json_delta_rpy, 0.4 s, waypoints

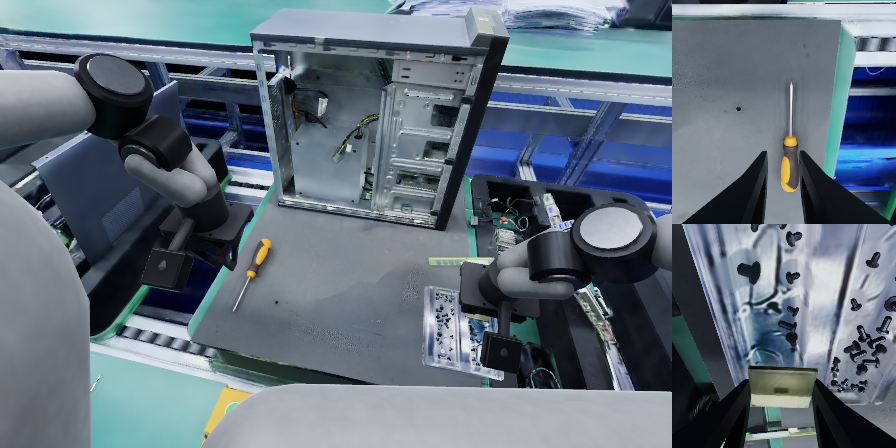R 355 -173 31, 24 -5 -97, 21 98 0, 38. L 367 225 124, -1 -3 -100, 20 98 -3, 20. Base. Camera 61 55 507, 71 1 -70, 2 -100 0

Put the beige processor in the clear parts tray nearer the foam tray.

{"right": {"position": {"x": 0.4, "y": -0.9, "z": -2.1}, "rotation": {"roll": -0.1, "pitch": -0.1, "yaw": -0.1}, "grip": 0.31}, "left": {"position": {"x": 2.2, "y": 9.4, "z": 2.3}, "rotation": {"roll": 0.6, "pitch": -0.5, "yaw": 0.3}, "grip": 0.23}, "base": {"forward": -0.2, "left": -0.1, "turn_left": 0.0}}
